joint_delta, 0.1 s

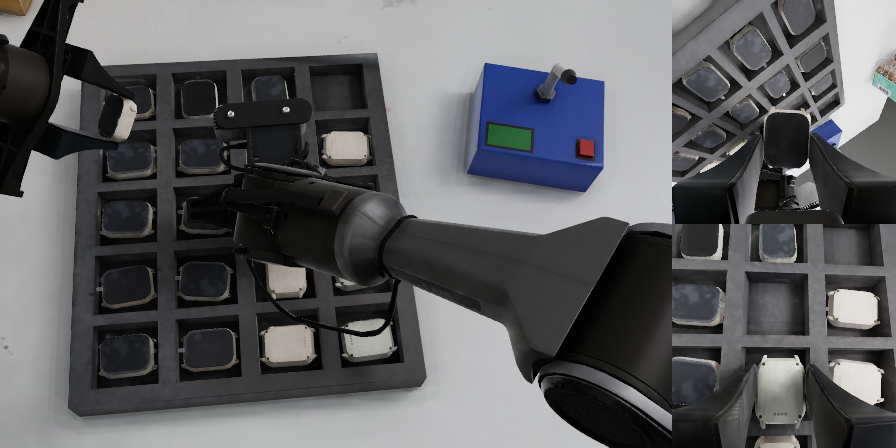R joints 39 118 -76 -37 41 75, 323 18 55, 49 2 -87, 9 -100 3, 37. L joints 6 96 -64 -44 56 -41, 348 166 159, 22 -58 -79, 83 -31 46, 38. Camera -10 0 724, 41 -5 -91, -1 -100 5

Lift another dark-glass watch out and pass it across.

R499511510485470530489 L500500500500500500489
